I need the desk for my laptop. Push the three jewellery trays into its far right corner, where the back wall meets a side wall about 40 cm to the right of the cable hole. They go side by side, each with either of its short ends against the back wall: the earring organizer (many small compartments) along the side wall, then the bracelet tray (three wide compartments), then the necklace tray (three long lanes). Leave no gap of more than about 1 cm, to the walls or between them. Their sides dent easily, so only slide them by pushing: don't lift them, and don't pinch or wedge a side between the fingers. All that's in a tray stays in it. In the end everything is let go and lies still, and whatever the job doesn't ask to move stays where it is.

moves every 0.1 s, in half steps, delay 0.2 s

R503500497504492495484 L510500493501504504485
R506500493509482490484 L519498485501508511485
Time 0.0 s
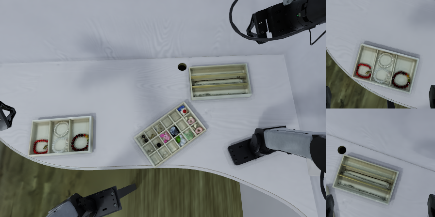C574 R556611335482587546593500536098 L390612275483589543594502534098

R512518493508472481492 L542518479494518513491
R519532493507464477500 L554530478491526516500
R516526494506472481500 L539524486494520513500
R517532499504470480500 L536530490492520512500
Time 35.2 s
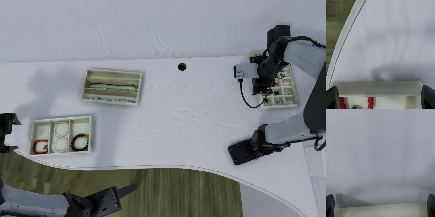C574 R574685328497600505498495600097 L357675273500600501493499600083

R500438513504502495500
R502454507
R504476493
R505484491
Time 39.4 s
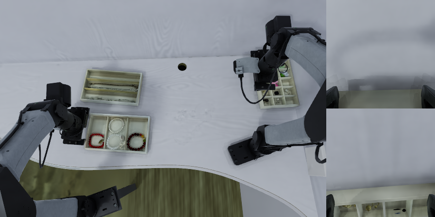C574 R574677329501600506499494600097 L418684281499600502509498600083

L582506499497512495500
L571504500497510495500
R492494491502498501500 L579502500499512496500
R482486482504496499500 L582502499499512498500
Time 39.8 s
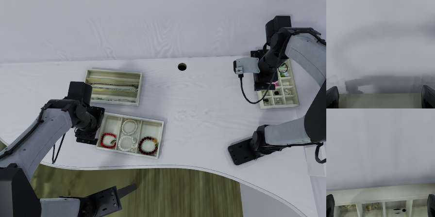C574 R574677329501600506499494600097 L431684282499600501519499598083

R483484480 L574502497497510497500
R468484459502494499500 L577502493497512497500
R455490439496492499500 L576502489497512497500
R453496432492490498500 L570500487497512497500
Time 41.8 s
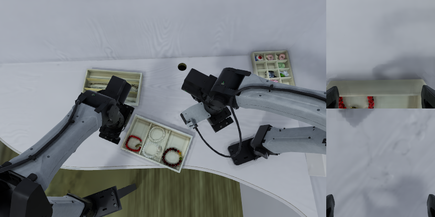C574 R527671293500600505449496586097 L451676282499600500538501593083

R462496466502488499500 L473490521
R461498468503490497500 L467492522497500497500
R457498462503486497500 L457490525495500496500
R439498453501480496500 L445482540497496497500
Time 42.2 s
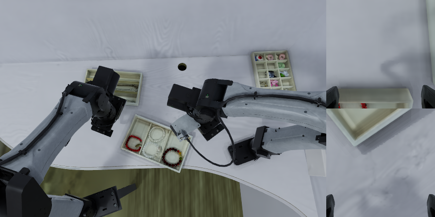C574 R519670286500600505440496580097 L445673288499600501535500594083

R461498468501486498500 L462488529
R461498470501488498500 L464490525497498497500
R457498462501484496500 L459492526497498497500
R441498452501478496500 L446490543497494497500
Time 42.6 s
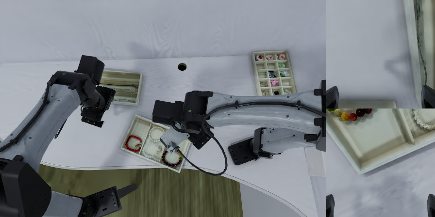C574 R510670279501600505431497572097 L437670295499600502531499595083

R438502447501476496500 L438492549499492498500
R444502450500476494500 L440494547497494497500
R446502451500478494500 L444496542497494497500
R446504451500476492500 L444498542497494495500
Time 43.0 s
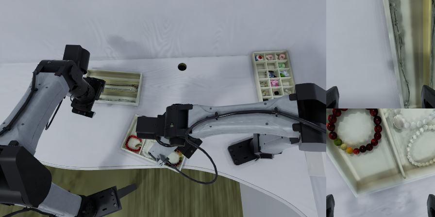C574 R498670270501600505421497562097 L427669305499600503525497597083

R448504449500474492500 L444500542497494495500
R450504450500474492500 L446502543495494494500
R450506450500474492500 L445504544495492494500
R450506450500474492500 L445508544497492495500
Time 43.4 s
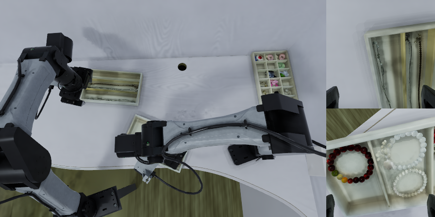C574 R486671261501600505414498551097 L416668314499600504520496598083

R451508452500474492500 L449510539497492495500
R477508472500482492500 L469508520495496494500
R483506480500486492500 L478508519497498495500
R487504486500490494500 L484506518499500496500
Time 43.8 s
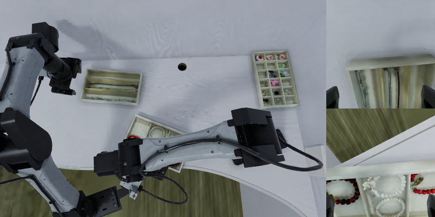C574 R475672252500600505408498540097 L406669323499600505514495599083

R478504483501490498500 L482506526501498496500
R483508480501490498500 L481510524501498496500
R493508488499492496500 L486510513
R499514496500496494500 L495516503
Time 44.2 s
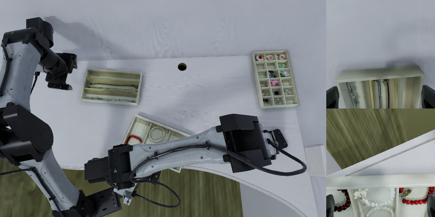C574 R471672250499600505407497536097 L402669328499600507512493599083

R504518501500498494500 L502518501
R506522502502498494500 L504522501
R506524502 L503526503
R504526501 L503528503
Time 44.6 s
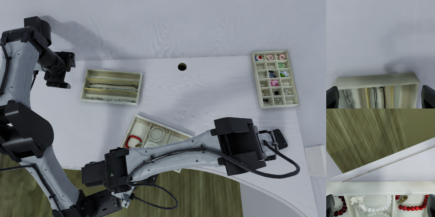C574 R470673249500600505406498535097 L401670328499600506512494599083

R504528501 L503530505
R508528502 L503526503
R510524503502500494500 L504524499
R510520503502500494500 L505520497
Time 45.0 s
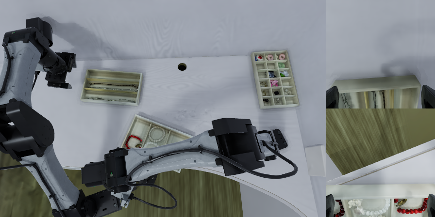C574 R469674249499600505406497535097 L401672329499600506512494599083

R510518503502500494500 L505518497
R510518503502500494500 L505518497
R510516503 L505518497
R510514503 L505516497
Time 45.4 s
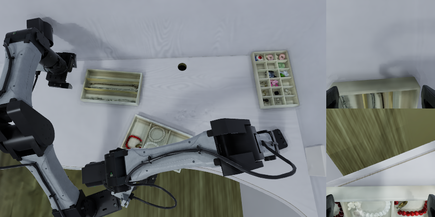C574 R469675249499600505406498535097 L401673329499600506512494599083

R508510502 L502510499
R504504501
hold
hold
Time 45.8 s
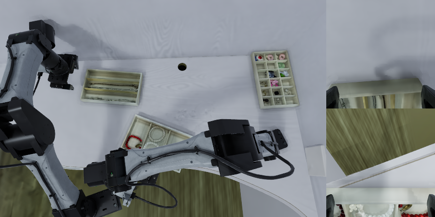C574 R470677249502600506406500535097 L402675329501600506512494599083

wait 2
R491516495499500502500
R482532489498500506500
R486544490
R492546493
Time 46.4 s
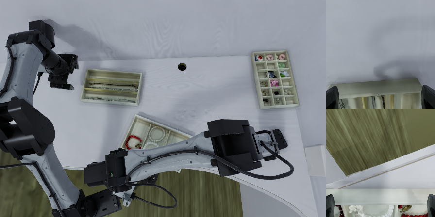C574 R469678248501600505406499534097 L402675329501600506512494599083

R495524503498498506500
R493506508498498508500
R496492520498498508500
R500482529498498508500
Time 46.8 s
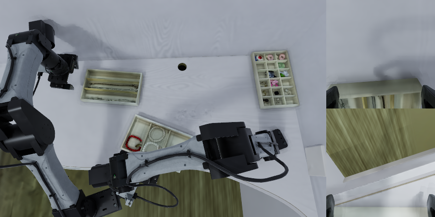C574 R470685248501600505406499534097 L402675329501600506512494599083

R498476541498506508500
R495468553497514510500
R497466568499522510500
R502468580499530510500
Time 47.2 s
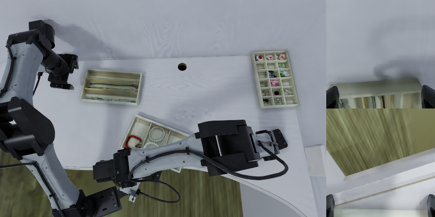C574 R472687252502600505406500535097 L402675329501600506512494599083

R510470588499534510500
R512472593499538510500
R510472574499530510500
R512472572500530508500
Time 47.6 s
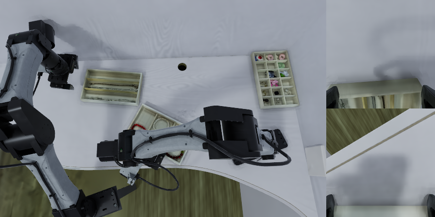C574 R474687265503600505413500549097 L402675329501600506512494599083

R516472573502532509500
R516472565502528509500
R524472574502530509500
R528472575502532509500
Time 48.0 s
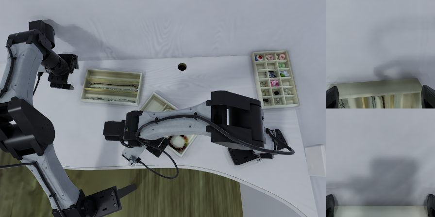C574 R478687276503600504421500562097 L402675329501600506512494599083

R525474566502528509500
R532474568502524509500
R537476567502518509500
R535474558504514509500
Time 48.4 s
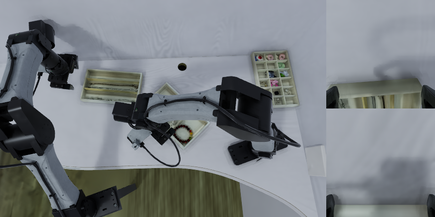C574 R483687286503600504431499572097 L402675329501600506512494599083

R541474558504506507500
R548476556504498507500
R546478551504496507500
R550478556505500506500
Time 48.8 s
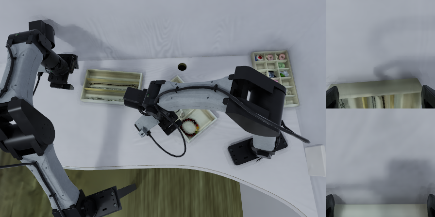C574 R491686294503600504436499577097 L402675329501600506512494599083

R552480559505502506500
R547480553505502506500
R552480559505506506500
R553480561505510506500
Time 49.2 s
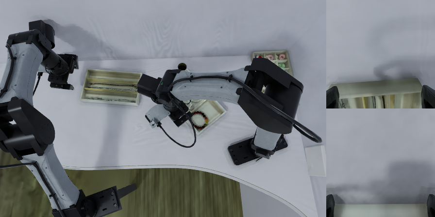C574 R500686302503600503438500579097 L402675329501600506512494599083

R546480555505510506500
R550480556505512506500
R554480557507512506500
R549482552507512506500
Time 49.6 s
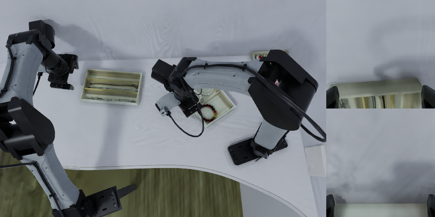C574 R508686310504600503444499583097 L402675329501600506512494599083

R556482550508514507500
R561482549510514507500
R554482543510512507500
R560482538509514505500
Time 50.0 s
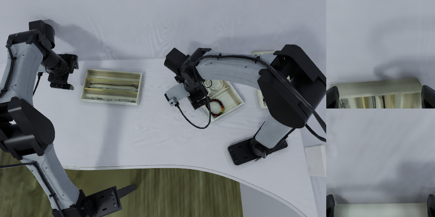C574 R518686317503600504452498588097 L402675329501600506512494599083

R563482533509514505500
R567484528508512502500
R564484523508510502500
R553488520506504500500
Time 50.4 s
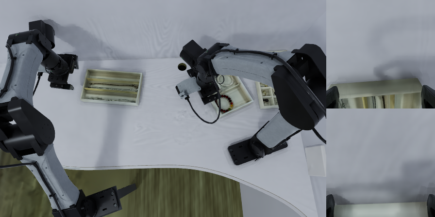C574 R529686322502600505461496592097 L402675329501600506512494599083

R549492518505504497500
R543496525506512495500
R542498529506520493500
R550496537508528488500
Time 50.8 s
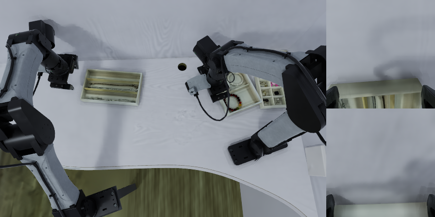C574 R534686323501600504464496593097 L402675329501600506512494599083

R556496545509534482500
R559496546509536478500
R563496548508536473500
R564494544506534473500
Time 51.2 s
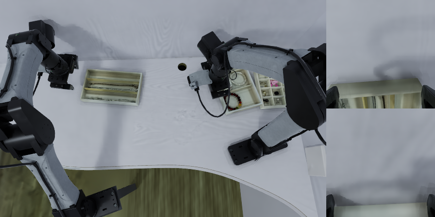C574 R536686327501600505478495597097 L402675329501600506512494599083

R565492542504532472500
R562490531503526476500
R556490521502518480500
R550490508501512484500
